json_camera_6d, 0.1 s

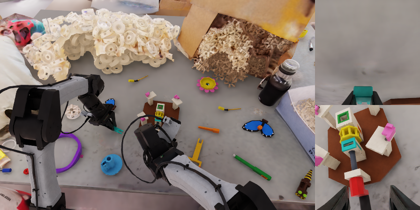R 15 115 737, 8 -21 97, 90 43 2, 43. L -193 92 842, 41 70 59, 42 -72 56, 17. Camera 761, 0 -61 -80
{"right": {"position": [0.015, 0.115, 0.737], "rotation": [0.418, -0.879, -0.228, 0.905, 0.426, 0.018], "gripper": 0.043}, "left": {"position": [-0.193, 0.092, 0.842], "rotation": [-0.813, -0.021, 0.583, 0.419, -0.716, 0.558], "gripper": 0.017}}

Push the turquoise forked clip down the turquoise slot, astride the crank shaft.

{"right": {"position": [0.036, 0.086, 0.720], "rotation": [0.753, -0.655, 0.071, 0.650, 0.756, 0.078], "gripper": 0.044}, "left": {"position": [-0.170, 0.045, 0.803], "rotation": [-0.719, -0.442, 0.536, 0.656, -0.686, 0.314], "gripper": 0.002}}
